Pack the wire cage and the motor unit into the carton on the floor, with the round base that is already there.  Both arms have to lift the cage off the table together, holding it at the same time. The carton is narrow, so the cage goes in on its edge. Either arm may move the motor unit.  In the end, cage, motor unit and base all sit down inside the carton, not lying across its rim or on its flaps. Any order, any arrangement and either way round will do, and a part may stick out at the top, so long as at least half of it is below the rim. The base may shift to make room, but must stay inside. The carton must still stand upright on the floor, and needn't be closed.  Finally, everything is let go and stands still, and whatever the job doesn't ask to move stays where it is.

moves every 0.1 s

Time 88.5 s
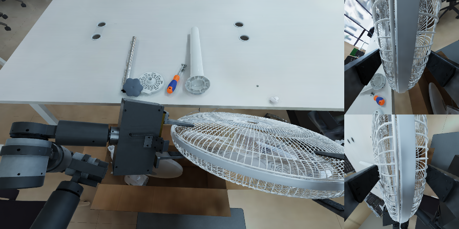C560 R566579263487587547492546412073e593553177 L509599289589543512480561424072e420629282

R488508504497501502490 L490510501497501501490e500508499
R489507503497501502490e505495508 L491508501497501501490e502508499
R491508504497501502490e508495508 L492509501497500501490
R491509505497500502490 L492510501497500501490
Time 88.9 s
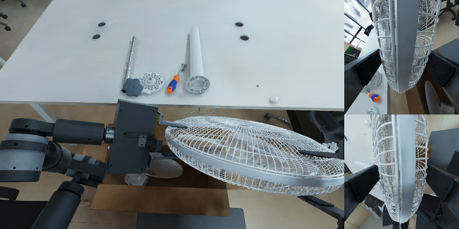C560 R562583265486589543491542410073e593552180 L505603289589545510479557421072e419632281

R490509505496500503490 L491510502497500501490
R490509504496500503490 L491510502497500501490
R489510504497501502490 L491511502497500501490
R489510505497501502490 L491511502498500501490
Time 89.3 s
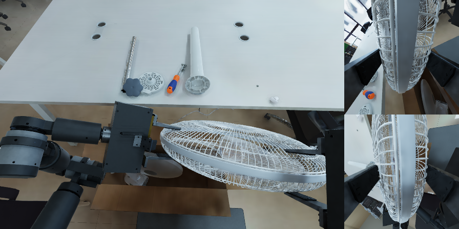C560 R559588267484591538491537408073e593551184 L501607290588547508479553418072e417635281

R490509505497500502490e505496511 L491510501497500501490
R491508504497501502490e507495510 L492509501
R491508504497500502490 L492509501498500501490e501507498
R490509505497500503490 L491510502497500501490e501507498
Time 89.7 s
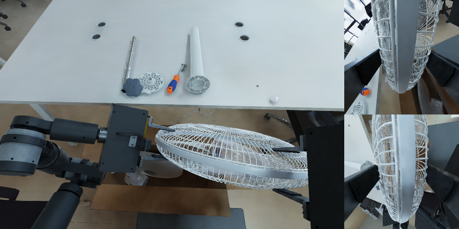C560 R555592269482592534491533406073e594550188 L497611291587549506478549416072e415638280

R491509505497501502490 L492510502497500501490
R491510505497501502490 L492511502498500501490
R490510505497500502490 L492511502498500501490
R490510505497500502490 L491511502497500501490
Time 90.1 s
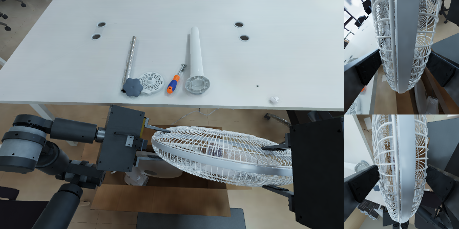C560 R552596271481593530491529405073e593549191 L494616292586551504478545413072e414641279

R490510505497500502490e505497513 L491511501497500501490
R491509505497500502490e507496512 L493509501
R492508505497500502490 L493509501498500501490
R491509505497500502490 L492510502498500501490
